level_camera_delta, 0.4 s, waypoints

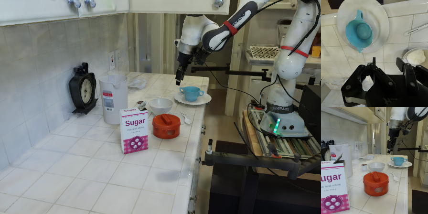R 103 382 1207, -15 96 23, -35 16 -92, 60. Camera 523, 0 40 92, 100 -1 0

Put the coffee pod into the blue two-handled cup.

R314528439482480499512
